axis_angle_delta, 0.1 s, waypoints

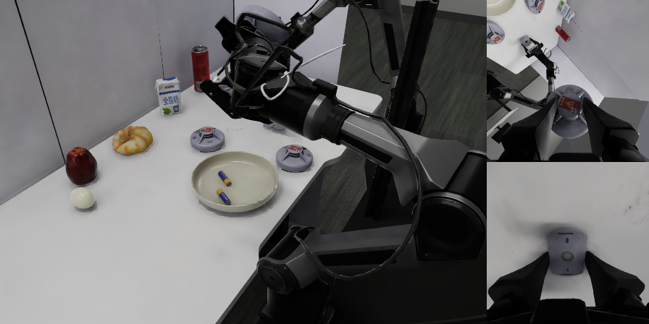R 329 -256 15, 0 0 -100, 99 17 0, 60. L 186 119 395, 54 -83 -13, 65 31 70, 43. Camera -159 683 651, 43 -67 -60, -84 -54 -1

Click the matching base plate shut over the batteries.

right position: -1.5 4.8 8.4; rotation: 0.38 0.13 -0.92 21.6; gripper: 4.5
left position: 0.0 0.0 0.0; rotation: 0.22 0.29 -0.93 0.4; gripper: 2.1
